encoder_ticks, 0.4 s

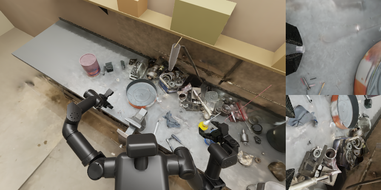R joints 22 -24 -71 -152 6 74 96, 267 -453 283, 77 26 -58, 36 -93 5, 95. L joints 70 139 44 -80 90 39 -18, 549 276 46, 21 -21 -96, -71 -70 0, 17. Camera -48 -15 1302, 49 -1 -87, -4 -100 -1
2303,1775,1235,317,2119,2888,3135,95,2841,3629,2554,1139,3068,2492,1842,17

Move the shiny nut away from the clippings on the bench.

2303,1775,1235,317,2119,2888,3135,95,2855,3623,2529,1219,3013,2455,1756,0
